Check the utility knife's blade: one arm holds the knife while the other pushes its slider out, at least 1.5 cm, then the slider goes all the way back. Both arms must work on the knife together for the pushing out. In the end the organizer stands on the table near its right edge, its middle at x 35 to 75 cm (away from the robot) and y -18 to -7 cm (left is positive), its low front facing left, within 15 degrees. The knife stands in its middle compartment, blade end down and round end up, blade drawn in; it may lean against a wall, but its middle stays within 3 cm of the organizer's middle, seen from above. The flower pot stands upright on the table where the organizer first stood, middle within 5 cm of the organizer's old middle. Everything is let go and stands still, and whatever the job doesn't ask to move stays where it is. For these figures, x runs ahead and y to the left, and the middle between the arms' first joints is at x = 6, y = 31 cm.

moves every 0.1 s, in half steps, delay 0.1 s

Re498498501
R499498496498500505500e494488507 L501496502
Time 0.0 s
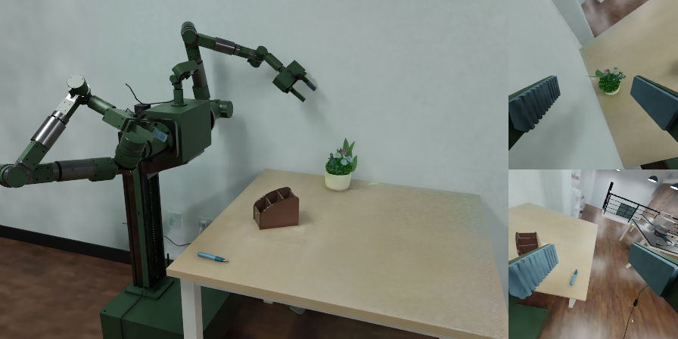C520 R422601598587538468478472406086e322618564 L559601771575561473442541430086e425536780

R500494496495500510500e488474513 L501496502
R502490495494500513500e484462521
R503486497494498517500e482450526
R508482497491498521500e482436532
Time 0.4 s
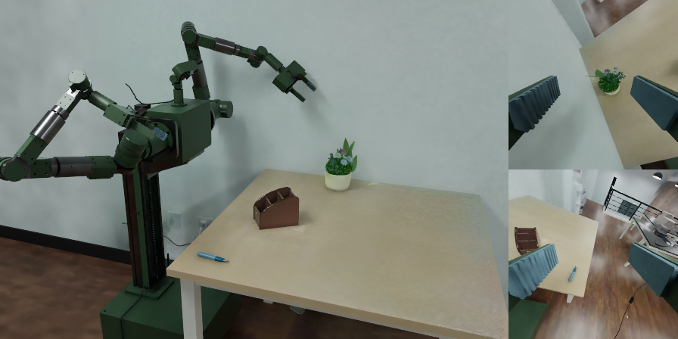C520 R423599598584545468482467407086e320611568 L559601771575561473442541430086e425536780

R514478497489496523500e485420535
R520476497489494528500e493408539
R529474498486494531500e505394541
R540472500485492533500e519382544
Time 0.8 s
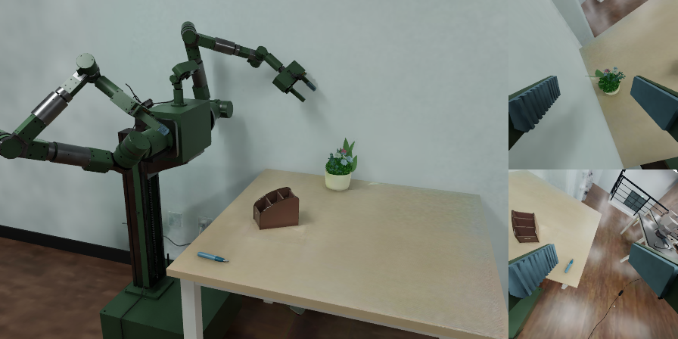C520 R427593598576557468494457410086e319593575 L559601771575561473442541430086e425536780

R552474502483488534500e536376544
R566478505482484537500e555372544
R583484510480480539500e578366544
R598492513481478541500e601368544
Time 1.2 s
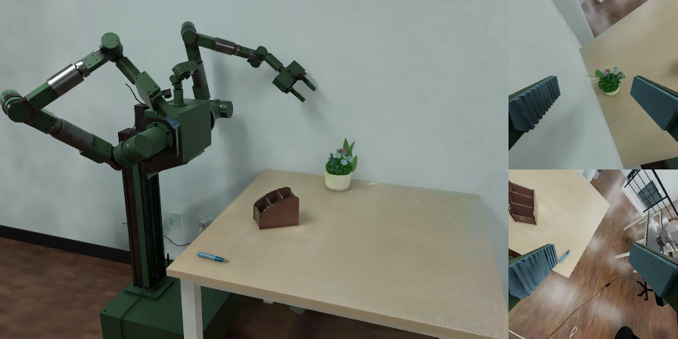C520 R440587600563571468518447417086e330568584 L559601771575561473442541430086e425536780

R609504517481474541500e622380540
R622520525481470541500e644390538
R632536534483466540500e663406536
R637554541485462540500e677424535
